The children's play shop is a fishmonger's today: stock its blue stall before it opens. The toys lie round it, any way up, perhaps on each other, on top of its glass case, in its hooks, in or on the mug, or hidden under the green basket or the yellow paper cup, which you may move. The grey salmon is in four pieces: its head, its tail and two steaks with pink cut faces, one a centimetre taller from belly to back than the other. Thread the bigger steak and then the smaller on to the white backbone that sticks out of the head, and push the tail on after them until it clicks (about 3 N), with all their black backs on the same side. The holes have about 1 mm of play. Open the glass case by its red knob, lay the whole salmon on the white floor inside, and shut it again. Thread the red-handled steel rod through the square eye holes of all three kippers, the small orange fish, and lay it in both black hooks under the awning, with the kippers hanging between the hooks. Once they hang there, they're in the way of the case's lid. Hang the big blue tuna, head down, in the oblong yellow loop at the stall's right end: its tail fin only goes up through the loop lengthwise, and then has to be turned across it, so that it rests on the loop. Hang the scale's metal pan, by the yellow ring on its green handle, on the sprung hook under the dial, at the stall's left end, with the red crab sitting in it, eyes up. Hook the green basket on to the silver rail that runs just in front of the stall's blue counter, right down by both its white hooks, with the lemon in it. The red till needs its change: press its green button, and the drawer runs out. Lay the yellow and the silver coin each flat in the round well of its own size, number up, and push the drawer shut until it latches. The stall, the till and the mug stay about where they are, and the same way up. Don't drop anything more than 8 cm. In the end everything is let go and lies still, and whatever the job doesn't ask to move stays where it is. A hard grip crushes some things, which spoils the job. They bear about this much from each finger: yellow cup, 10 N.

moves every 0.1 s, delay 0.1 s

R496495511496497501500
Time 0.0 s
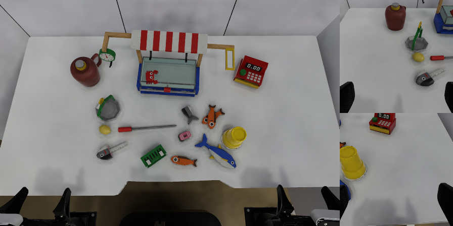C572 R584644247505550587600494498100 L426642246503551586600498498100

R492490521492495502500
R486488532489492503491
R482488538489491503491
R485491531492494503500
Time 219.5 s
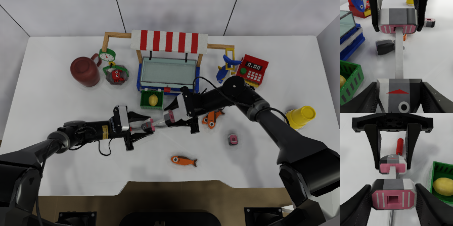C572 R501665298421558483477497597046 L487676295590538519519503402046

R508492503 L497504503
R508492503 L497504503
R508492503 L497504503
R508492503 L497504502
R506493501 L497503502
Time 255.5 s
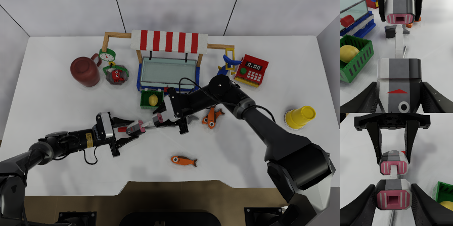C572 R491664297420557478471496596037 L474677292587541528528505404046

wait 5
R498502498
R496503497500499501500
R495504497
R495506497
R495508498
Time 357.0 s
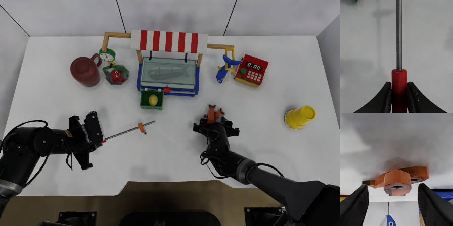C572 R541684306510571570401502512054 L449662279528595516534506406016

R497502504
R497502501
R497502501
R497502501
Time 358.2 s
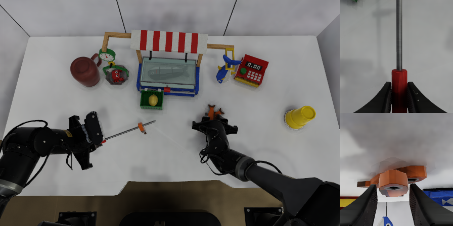C572 R540684308508570571401500511031 L449662279528595516534506406016

R500501499500500500490
R500501498500500500490
R500501498499501500495
R500501499499500500495
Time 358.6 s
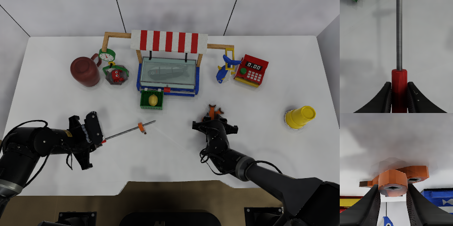C572 R540684308508570570401500511028 L449662279528595516534506406016

R500501499500500500495
R500501499500500500505
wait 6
R500490500
R499479500
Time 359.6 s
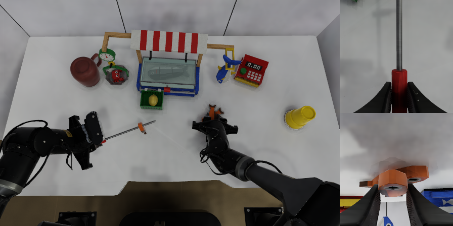C572 R540684308508571570401500511028 L449662279528595516534506406016

R494473498495503505500
R486468500493506511500
R480466501491508515500
R478468499489509517500
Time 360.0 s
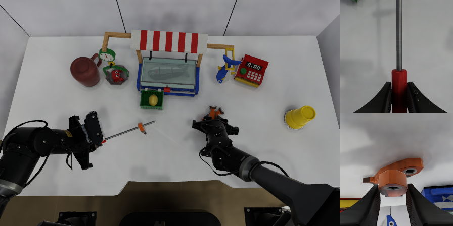C572 R538680305507578562402495518028 L449662279528595516534506406016

R480470499487509516500
R483472498486510516500
R485474498486510515500
R485476497486510515500
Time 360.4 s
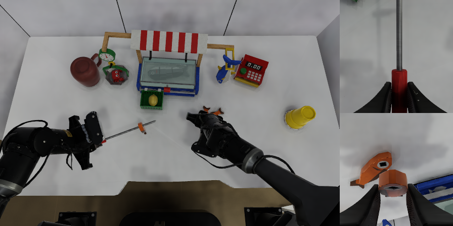C572 R532675304500587549406484529028 L449662279528595516534506406016

R485478498485509515500
R485480498485509514500
R485483498484509514500
R484484498484510514500
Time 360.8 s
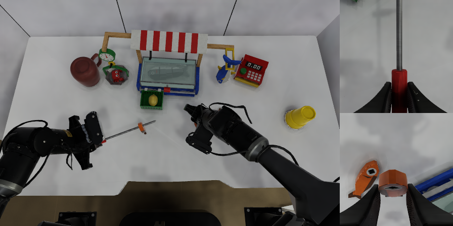C572 R527671302491594533413476544028 L449662279528595516534506406016

R484485499484510514500
R484486499485510514500
R483487499485510514500
R483487499485511515500
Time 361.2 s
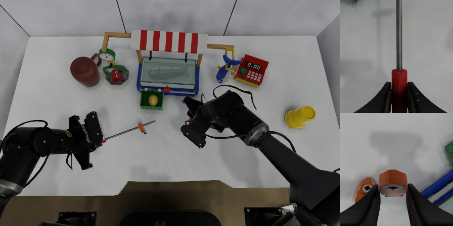C572 R522669301480597514425475561028 L449662279528595516534506406016

R481487499485511515500
R480487500485511515500
R478487500485511515500
R478487500485511515500
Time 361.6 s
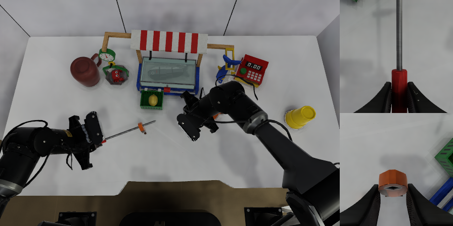C572 R516669300467594500437478575028 L449662279528595516534506406016

R476487499485511515500
R474486498485511516500
R472485498485511515500
R473485498487510514500
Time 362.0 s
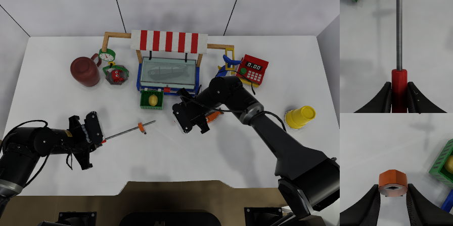C572 R509669298455589490450484585028 L449662279528595516534506406016

R478485499490508512500
R482485499493505510500
R485485500495504508500
R486485500497503507500
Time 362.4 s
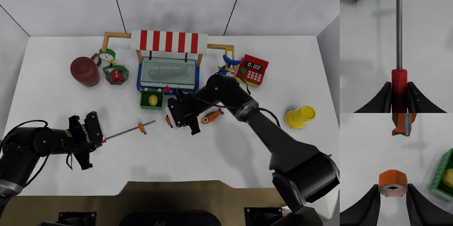C572 R502668297444581483460492591028 L449662279528595516534506406016

R488485500497502507500
R488485500498502506500
R488486499498502506500
R488486499498502506500
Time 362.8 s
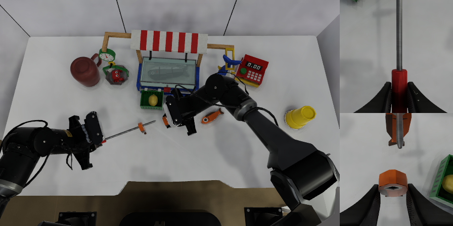C572 R500668296440578482465495593028 L449662279528595516534506406016

R490486500499501505500
R492488501500500504500
R495489502502499503500
R496488502502499503500
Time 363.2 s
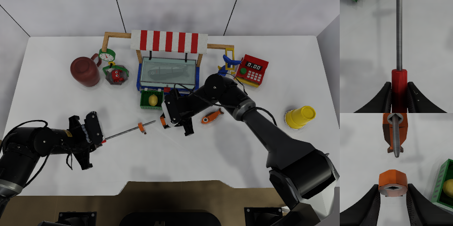C572 R498668296438576480466497594028 L449662279528595516534506406016

R496487502503499503500
R496488502503499503500
R497489502502499502500
R498491501
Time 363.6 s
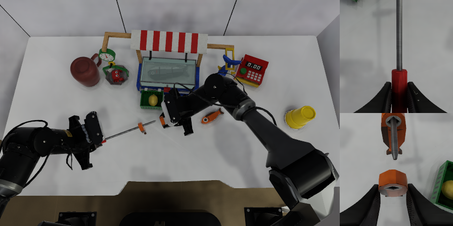C572 R497666296437575481467496594028 L449662279528595516534506406016

R499493500
R500496498
R500497499
hold
